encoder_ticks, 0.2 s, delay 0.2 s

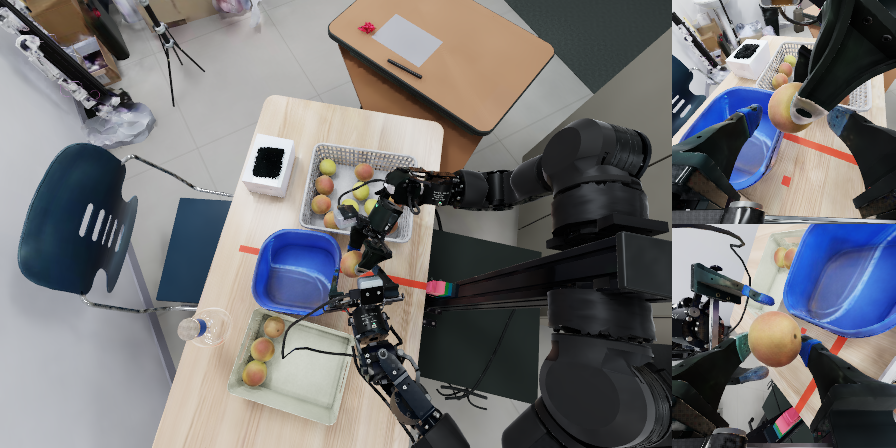R joints 9 11 -11 96 58 6 -68, 297 11 187, 32 78 -54, 38 -62 -69, 50. L joints -32 -50 63 93 -35 -25 -3, 294 19 193, 36 -86 -37, -93 -35 -11, 74. Camera 314 132 850, 6 -29 -95, -98 -20 0
2145,2173,1920,3143,2704,2115,1277,50,1689,1484,2763,3112,1648,1768,2016,74

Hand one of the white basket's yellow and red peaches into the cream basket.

2149,2188,1904,3146,2715,2103,1291,18,1678,1512,2768,3095,1652,1770,2030,18
